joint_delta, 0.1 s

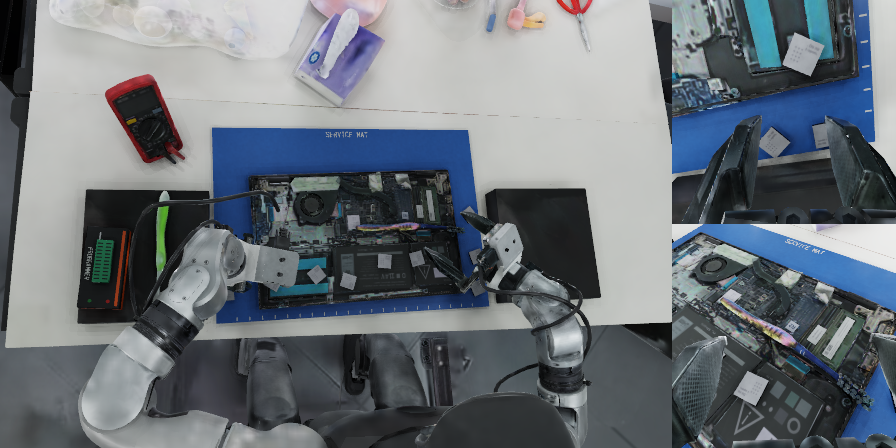R joints -9 -40 -8 -28 32 49 36, 294 -138 91, 65 61 -45, 65 -75 -8, 86. L joints -49 79 -47 -16 -13 23 -71, 241 176 63, -3 -28 -96, -99 16 -2, 39. Camera 150 200 858, 20 -20 -96, -3 -98 19

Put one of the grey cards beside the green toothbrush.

L466456469506548445457501
